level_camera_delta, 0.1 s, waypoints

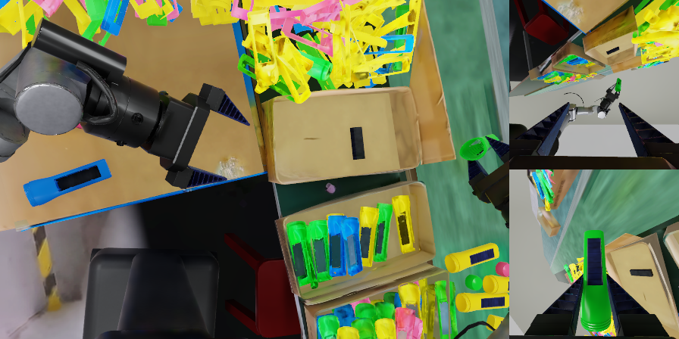R 664 624 59, 20 71 68, -34 70 -63, 42. L 127 603 43, 86 46 -22, 35 -21 92, 97. Camera 853, 27 96 2, 96 -27 0

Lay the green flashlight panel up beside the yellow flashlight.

R569591428464494468483 L499501500500500499501
